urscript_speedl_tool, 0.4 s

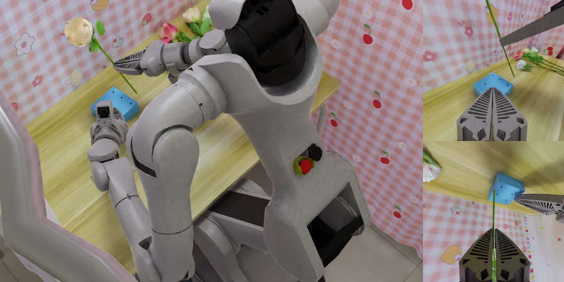R -267 1180 1034, -85 46 25, -28 -1 -96, 4. L -291 1291 953, -9 53 84, 99 0 11, 0. Base. Camera 1356, 0 84 55, 100 0 0

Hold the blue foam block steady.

speedl(in_tool([-0.024, 0.043, 0.017, -0.05, -0.42, -0.01]), a=5) # right
rq_move(255) # right
speedl(in_tool([-0.006, 0.003, 0.005, -0.01, 0.00, 0.00]), a=5) # left
rq_move(255) # left
set_base([0.000, 0.000, 0.000])
